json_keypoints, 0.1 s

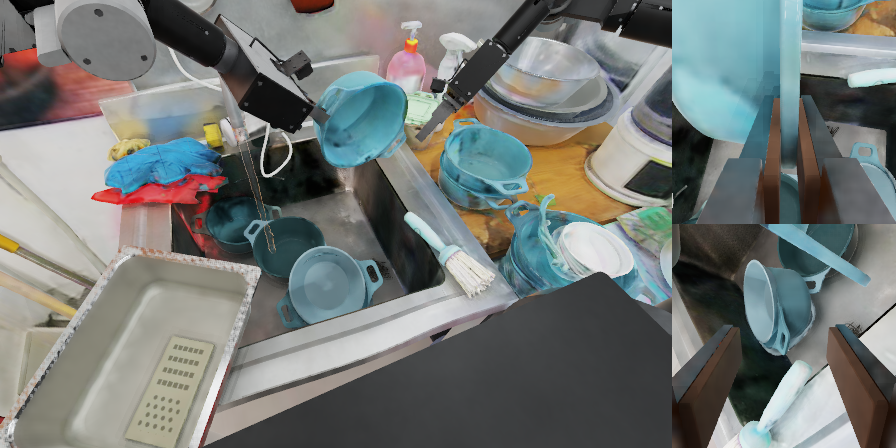R 539 -370 394, -6 67 -74, 60 -56 -57, 37. L 545 -164 484, 14 -71 -69, -99 -11 -9, 5. Base. Head -22 53. Camera 130 -22 772, 56 -23 -79, -37 -93 1
{"right": {"points": [546.3, -450.5, 482.6, 521.8, -353.6, 410.4, 556.0, -385.5, 378.3]}, "left": {"points": [528.3, -79.0, 567.4, 532.8, -165.0, 482.9, 557.5, -162.2, 485.1]}, "base": [0.0, 0.0, 0.000], "head": [-0.382, 0.924]}

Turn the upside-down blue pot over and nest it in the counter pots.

{"right": {"points": [529.9, -435.5, 508.0, 504.8, -342.4, 431.0, 548.1, -369.4, 405.4]}, "left": {"points": [527.4, -79.1, 567.1, 535.5, -166.8, 485.1, 554.6, -161.2, 483.4]}, "head": [-0.381, 0.922]}
